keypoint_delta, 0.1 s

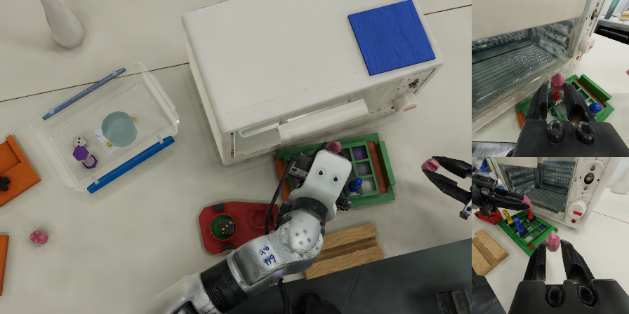R 289 744 180, -73 38 57, 62 1 78, 18. L 142 747 207, 37 38 85, 92 1 -40, 18. Camera 819, 0 97 26, 100 0 0

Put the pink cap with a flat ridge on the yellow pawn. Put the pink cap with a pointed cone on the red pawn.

R500500500511500514489500486 L499508499484501508517501493
